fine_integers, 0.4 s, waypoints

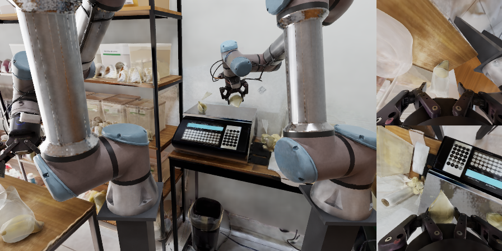R 608 -94 266, 36 -22 -91, 2 97 -23, 68. L -47 586 237, -71 -24 -67, 31 -95 1, 87. Camera -543 124 578, 93 3 -37, 3 -100 0
60800,-9423,26580,-355,27552,-3289,6803,-4679,58602,23709,27164,4241,-12156,8709

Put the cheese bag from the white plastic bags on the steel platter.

62780,-6070,24078,-342,27524,-3298,2788,-4690,58605,23714,27159,4238,-12159,8760
